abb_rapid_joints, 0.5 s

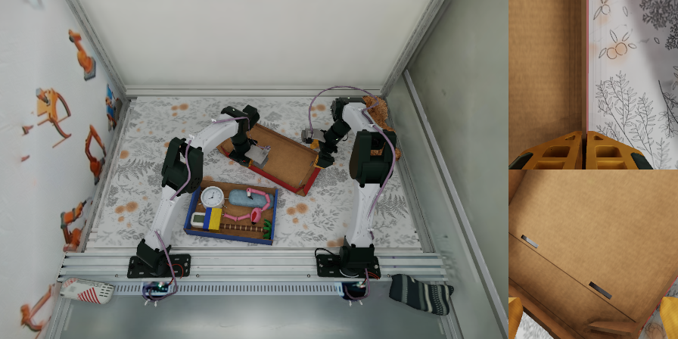R joints 2 130 107 -79 -27 -90, 393 -232 64, -19 45 -87, 98 0 -21, 92. L joints -35 139 121 -73 14 88, 372 19 38, -14 -22 -96, -85 52 0, 2. Camera -179 -1 946, 50 0 -87, 0 -100 0
T_ROB_R: MoveAbsJ [1.7,130.0,107.4,-79.3,-26.9,-90.1], vmax, fine, tool0;
T_ROB_R: g_MoveTo 92.1;
T_ROB_L: MoveAbsJ [-34.9,139.1,121.2,-72.8,14.5,88.5], vmax, fine, tool0;
T_ROB_L: g_MoveTo 2.4;

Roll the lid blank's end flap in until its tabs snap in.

T_ROB_R: MoveAbsJ [0.7,135.6,113.2,-86.1,-24.4,-111.3], vmax, fine, tool0;
T_ROB_R: g_MoveTo 92.3;
T_ROB_L: MoveAbsJ [-34.7,139.1,122.1,-69.2,14.8,88.3], vmax, fine, tool0;
T_ROB_L: g_MoveTo 0.0;
